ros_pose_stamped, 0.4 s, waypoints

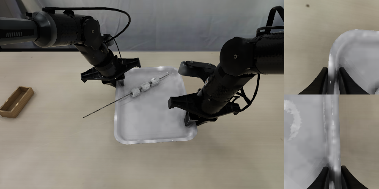R 292 -121 95, 15 24 -96, 8 -97 -23, 14. L 433 75 99, 34 -19 -92, 11 -97 23, 14. Camera -11 -10 491, 71 2 -71, 2 -100 -2
right_pose: {position: {x: 0.2919, y: -0.1210, z: 0.0953}, orientation: {x: -0.989, y: -0.031, z: -0.079, w: 0.117}}
right_gripper: {position: 0.0140}
left_pose: {position: {x: 0.4327, y: 0.0753, z: 0.0988}, orientation: {x: 0.978, y: 0.072, z: 0.164, w: 0.108}}
left_gripper: {position: 0.0136}

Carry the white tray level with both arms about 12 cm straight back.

right_pose: {position: {x: 0.3466, y: -0.1180, z: 0.0854}, orientation: {x: -0.990, y: -0.036, z: -0.071, w: 0.119}}
right_gripper: {position: 0.0000}
left_pose: {position: {x: 0.4867, y: 0.0775, z: 0.0879}, orientation: {x: 0.980, y: 0.070, z: 0.153, w: 0.108}}
left_gripper: {position: 0.0000}
